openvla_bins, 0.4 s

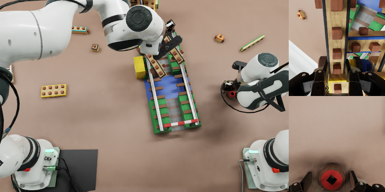R 449 -10 1094, 1 35 94, 96 26 -10, 76. L 81 -256 905, 27 -13 95, -78 55 30, 32. Camera 1035, -1 -35 -94

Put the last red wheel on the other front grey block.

128 128 128 129 130 129 92 128 128 128 128 128 128 1
